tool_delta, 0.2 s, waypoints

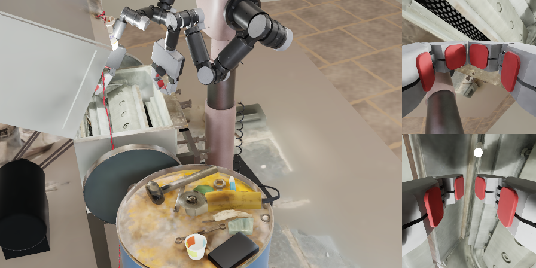R -527 1315 2039, -44 87 -24, 82 49 30, 24. L -177 1214 1893, -19 94 29, -68 -34 65, 0. Base. Head -6 60. Camera 1378, 0 61 79, 100 0 0

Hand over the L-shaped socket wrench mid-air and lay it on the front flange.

R505500499501502507506 L500500500 B500500500 E501500
